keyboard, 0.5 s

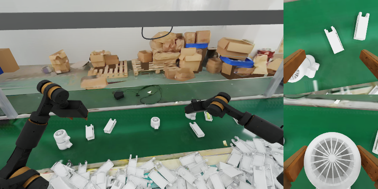R 298 530 640, -14 77 63, 98 1 22, 59. L -337 487 533, 2 91 41, 100 0 -5, 72. Base. Camera 654, 0 54 84, 100 1 0

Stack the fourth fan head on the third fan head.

R> a106 f5 s26 q5 x10 L> d14 r4 w7 i1 e13
